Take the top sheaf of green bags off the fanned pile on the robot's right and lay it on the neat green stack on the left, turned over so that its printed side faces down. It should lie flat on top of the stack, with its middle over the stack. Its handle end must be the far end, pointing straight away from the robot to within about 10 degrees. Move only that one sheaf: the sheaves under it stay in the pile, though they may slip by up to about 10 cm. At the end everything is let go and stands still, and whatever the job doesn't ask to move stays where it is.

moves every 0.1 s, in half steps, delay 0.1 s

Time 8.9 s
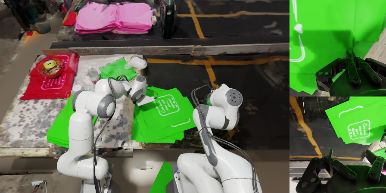C555 R590707384500587550400500500087e575665234 L492798433498600500408498462009e440665353

L489498472499504496523
L492496477499504496522
L493496479499504496513
L505480462
L518464446
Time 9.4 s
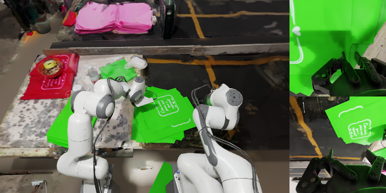C555 R590707384500587550400500500087e575665234 L491798430499600499407498463032e439662351

L532460430
L543462425502498500500
L543470432
L537478441502492500500
L532484455502492500500
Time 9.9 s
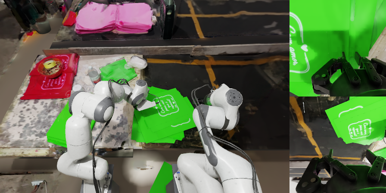C555 R590707384500587550400500500087e575665234 L496794418499600499407499465032e440657344

L526488465502492500500
L524490473502492500500
L521490478502492500500
L520490483502492500500
L521490485501494498500
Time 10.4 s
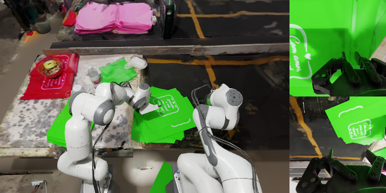C555 R590707384500587550400500500087e575665234 L500793412499600499407499463032e442655341

L521490485501494498500
L521490485502494500500
L519488487500494500500
L517488492500494500500
L514488497502494500500
